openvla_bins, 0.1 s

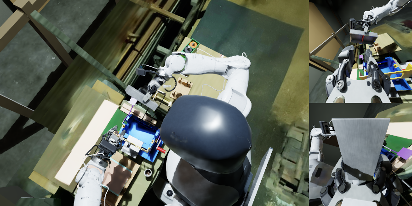R -65 -24 1062, -69 72 3, -24 -26 93, 93. L -161 122 963, 48 -84 24, 83 53 17, 29. Camera 1337, 0 -31 -95

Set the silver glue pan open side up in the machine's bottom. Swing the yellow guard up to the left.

118 138 113 114 126 125 111 128 124 127 130 126 129 65
